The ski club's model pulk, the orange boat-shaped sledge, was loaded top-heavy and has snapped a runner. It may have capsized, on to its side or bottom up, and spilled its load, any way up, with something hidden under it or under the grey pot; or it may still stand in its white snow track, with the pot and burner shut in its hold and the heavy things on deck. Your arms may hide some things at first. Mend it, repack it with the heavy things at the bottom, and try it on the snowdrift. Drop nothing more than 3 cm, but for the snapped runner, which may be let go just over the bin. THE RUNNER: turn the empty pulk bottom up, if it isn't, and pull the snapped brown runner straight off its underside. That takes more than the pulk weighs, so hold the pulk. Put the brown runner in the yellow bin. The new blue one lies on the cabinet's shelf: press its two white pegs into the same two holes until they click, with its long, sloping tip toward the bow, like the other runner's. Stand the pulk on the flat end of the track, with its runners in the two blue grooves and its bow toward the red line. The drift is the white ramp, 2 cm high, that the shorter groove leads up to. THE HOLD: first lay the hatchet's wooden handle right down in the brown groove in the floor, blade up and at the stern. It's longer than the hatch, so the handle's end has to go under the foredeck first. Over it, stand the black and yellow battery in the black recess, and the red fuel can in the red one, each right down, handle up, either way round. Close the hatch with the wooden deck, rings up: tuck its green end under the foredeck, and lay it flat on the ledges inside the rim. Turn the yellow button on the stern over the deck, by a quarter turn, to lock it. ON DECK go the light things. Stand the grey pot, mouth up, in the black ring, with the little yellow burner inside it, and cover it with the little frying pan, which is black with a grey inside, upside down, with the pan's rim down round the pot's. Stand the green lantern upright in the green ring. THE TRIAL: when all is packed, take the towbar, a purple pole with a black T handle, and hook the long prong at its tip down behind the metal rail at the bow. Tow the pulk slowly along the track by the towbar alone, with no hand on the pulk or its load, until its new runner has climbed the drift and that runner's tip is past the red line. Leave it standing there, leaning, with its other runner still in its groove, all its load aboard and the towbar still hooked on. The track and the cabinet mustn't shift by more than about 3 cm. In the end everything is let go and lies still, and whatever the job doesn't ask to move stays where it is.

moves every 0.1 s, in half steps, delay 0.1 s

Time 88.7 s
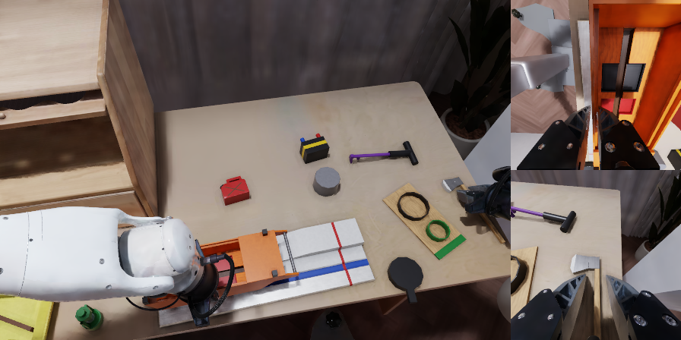C557 R629705366477571567595500532031e608611269 L482690300525597506480499598007e405581275

R500512498
R500500500
R500500500500500500500
hold
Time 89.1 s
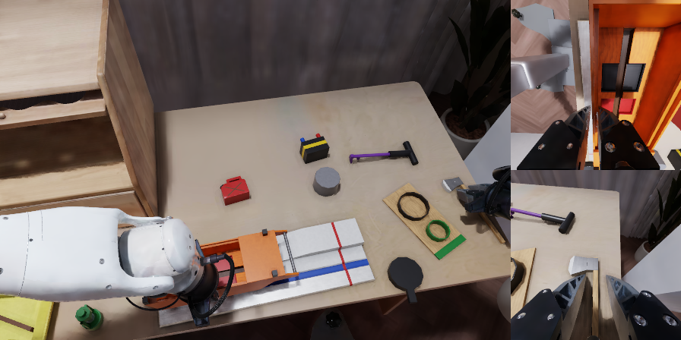C557 R629705366477570567595500531032e608612270 L482690300525597506480499598007e405581275

hold
R502502498500500500468
R502502498500500500468
R500500498500500500482
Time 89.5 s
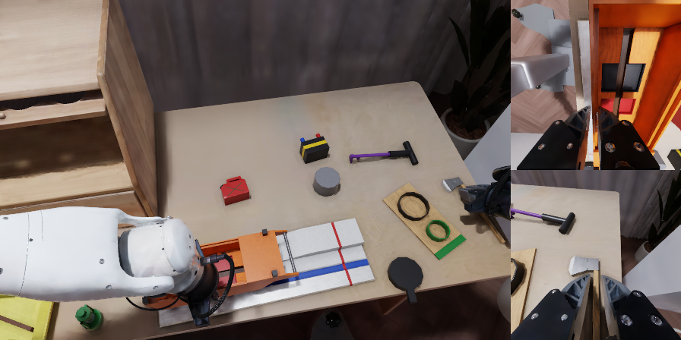C557 R630705366477570568595501531008e608612270 L482690300525597506480499598007e405581275

R500500498500500500493
R500500498500500500493
R500500498500500500493
R500500500
R502500500
hold
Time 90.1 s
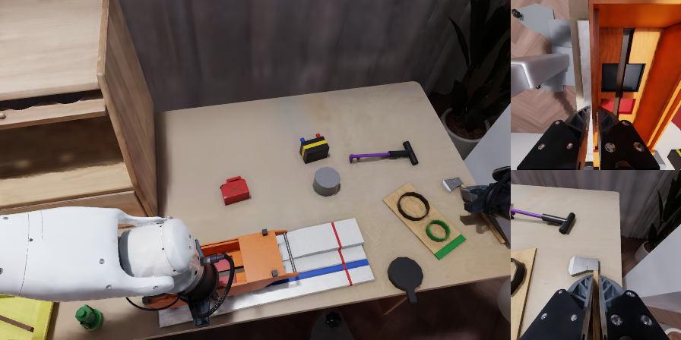C557 R630705366477570568595501531008e608611269 L482690300525597506480499598007e405581275

hold
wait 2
R496482500 L500500500500500500514
R494464499 L500500500500500500511
R476454497501498506493 L502500498500500498507
